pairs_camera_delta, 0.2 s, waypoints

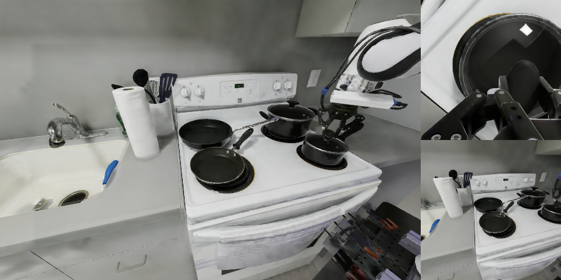R 471 -25 578, 1 84 54, -85 -27 45, 35. Camera 404, -2 -85 -53

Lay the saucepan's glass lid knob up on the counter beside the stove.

position x=+0 y=-2 z=-1 grip=-35
